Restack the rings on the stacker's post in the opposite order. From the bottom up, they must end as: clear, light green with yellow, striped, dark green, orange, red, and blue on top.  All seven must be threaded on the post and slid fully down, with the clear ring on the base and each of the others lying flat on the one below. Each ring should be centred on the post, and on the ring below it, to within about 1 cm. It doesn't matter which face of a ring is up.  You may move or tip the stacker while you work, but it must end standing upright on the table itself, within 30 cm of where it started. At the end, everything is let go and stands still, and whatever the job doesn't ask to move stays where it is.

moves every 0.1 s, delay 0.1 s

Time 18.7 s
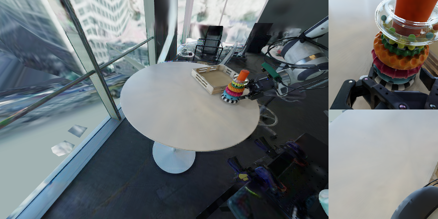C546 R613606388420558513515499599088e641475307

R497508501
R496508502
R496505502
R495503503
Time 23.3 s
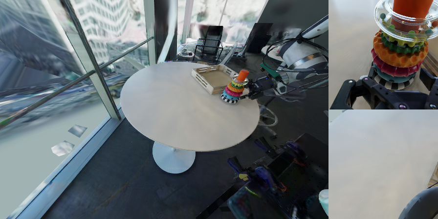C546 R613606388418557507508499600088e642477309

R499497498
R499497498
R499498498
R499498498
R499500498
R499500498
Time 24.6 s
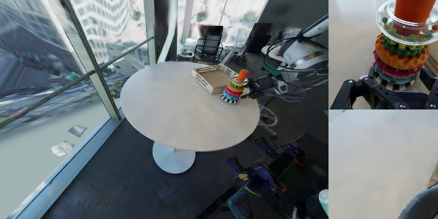C546 R613605387418557504506500600088e642477309

R499504504
R499505503
R499505503
R499505503
R499505503
R500505502
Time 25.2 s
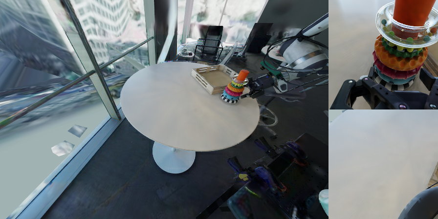C546 R613604388418558504504500600088e642477309

R500505501
R500503501
hold
hold
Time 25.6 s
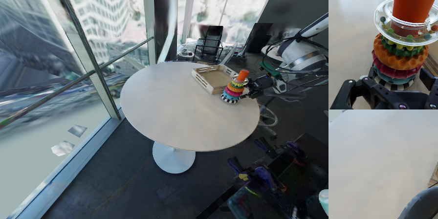C546 R613605388418558503504500600088e642478310

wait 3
R500503500
R499506500
R498508500
R497509501
R496509501
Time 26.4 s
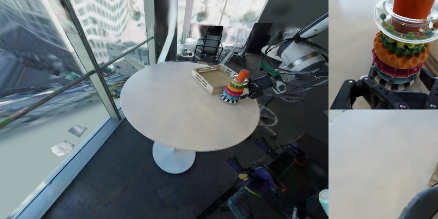C546 R613607388419558502503501600088e642478310

R496508502
R497506503
R497504503
R497503502
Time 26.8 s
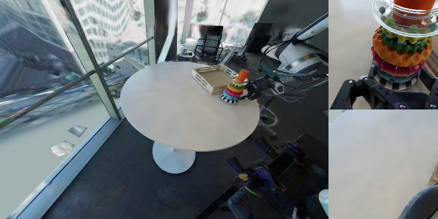C546 R612609388419558502503501600088e641479311

R497501502
R497501502
R497501502
R497501502
R497501502
R497501502
R497501502
R497500502
R498500502
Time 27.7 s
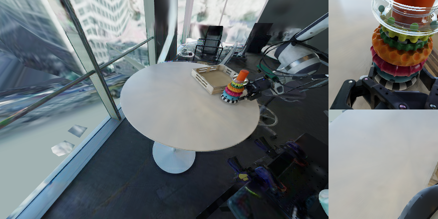C546 R612609388419558502503501600088e641480312

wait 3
R498500501
R497500500
R498500500
hold
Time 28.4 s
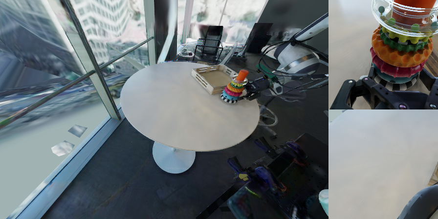C546 R611609388418557502503500600088e641480312

hold
hold
hold
R500501500500501500466
R500501500500501500466
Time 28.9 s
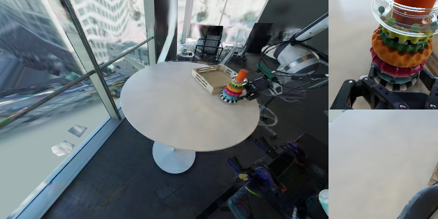C546 R611609388418557503503500600088e641480312

R501501499500501500467
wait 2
R501501499
R501501499
R501501499
R501501499
R501501499
R501501499
R501501499
R501501499
R501501499
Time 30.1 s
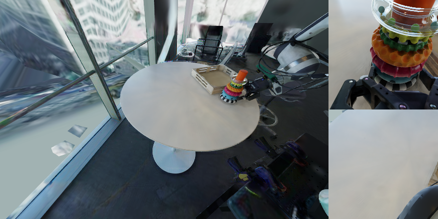C546 R611609389418557503504500600087e641480312

R501501499
R501501499
R501501498
R501501499
R501501499
R501501499
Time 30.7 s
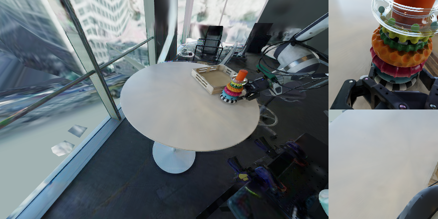C546 R611609389418557504504500600087e641479311

R501501499
R501501499
R502491497
R502481496
R502467496
R501453496
R500440496
R500433496
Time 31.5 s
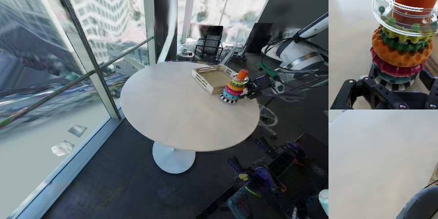C546 R611605389419558505505498600087e642477308

R500431495
R500431493497500501490
R499433492497499501490
R498433491496499502490
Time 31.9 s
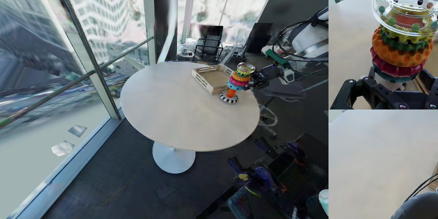C546 R612589390419559506505497600087e643469300

R497434491496499502490
R497434490496499503490
R496436486496499503490
R496438483496500503490
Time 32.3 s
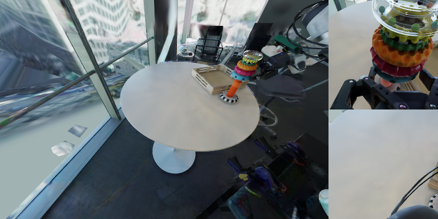C546 R612575391420559507506496600087e645463291

R494448471495501503490
R492457460495503503490
R491471449495504503490
R490481444496504502490
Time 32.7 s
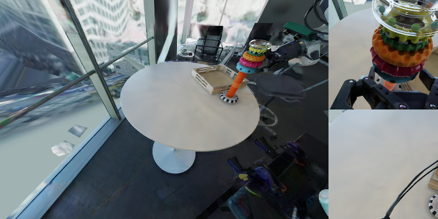C546 R611564386419559508508497600087e647458282

R490487447497504502490
R487495450497504502490
R484502453498505502490
R483504460498505503490
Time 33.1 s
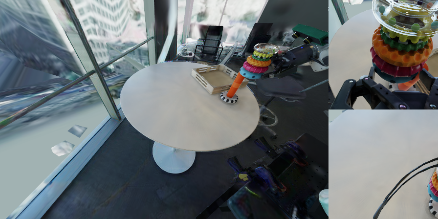C546 R609565372420560510512499599087e648454270

R479511466499505503490
R477515471500504504490
R478516477501504504490
R477520481501504504490
